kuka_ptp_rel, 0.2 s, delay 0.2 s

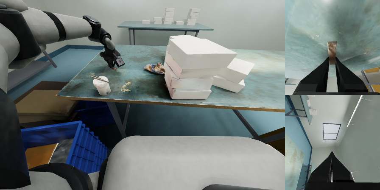R joints -79 72 -38 -97 -19 39 -18, 590 -445 474, 87 -44 23, -17 16 97, 0. L joints -87 39 -76 -61 -17 -26 -71, 606 267 14, 20 21 -96, -72 69 0, 17. Torso joints 320. Base. Camera 64 62 304, 69 -1 -73, 0 -100 2

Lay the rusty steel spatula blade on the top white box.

L: PTP_REL {A1 -0.73, A2 0.00, A3 0.64, A4 0.36, A5 0.54, A6 -0.63, A7 -1.04}
L: GRIP(8.5)
